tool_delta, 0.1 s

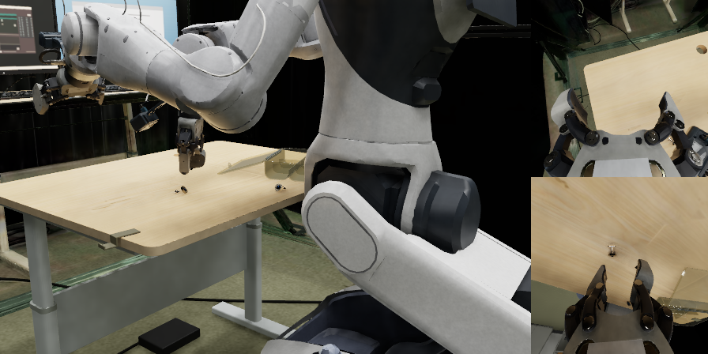R -170 262 1151, -11 99 1, 13 1 99, 34. L -420 126 1154, -48 58 66, 80 -1 59, 126. Camera 316, 0 24 97, 100 0 0

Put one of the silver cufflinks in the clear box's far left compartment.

R512486499498504506511
